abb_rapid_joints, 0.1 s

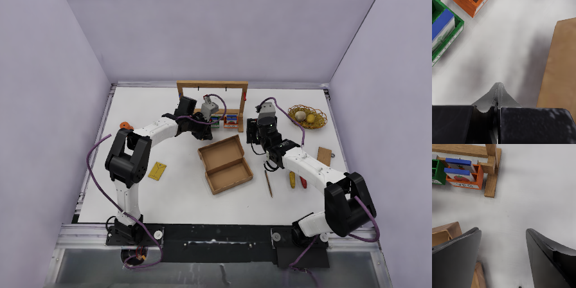R joints 27 84 51 0 18 9, 383 -156 150, 84 9 -53, 11 -99 0, 56. L joints -25 116 78 -13 33 9, 403 33 75, 26 -71 -66, -75 -58 32, 0. Camera -149 10 974, 50 0 -87, 1 -100 1
T_ROB_R: MoveAbsJ [26.8,83.6,50.8,-0.5,17.8,9.5], vmax, fine, tool0;
T_ROB_R: g_MoveTo 56.0;
T_ROB_L: MoveAbsJ [-25.0,115.6,78.3,-12.9,32.8,8.6], vmax, fine, tool0;
T_ROB_L: g_MoveTo 0.0;

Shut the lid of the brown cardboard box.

T_ROB_R: MoveAbsJ [25.0,73.7,42.7,-1.7,11.9,6.1], vmax, fine, tool0;
T_ROB_R: g_MoveTo 56.8;
T_ROB_L: MoveAbsJ [-25.7,117.1,79.1,-14.9,34.3,8.5], vmax, fine, tool0;
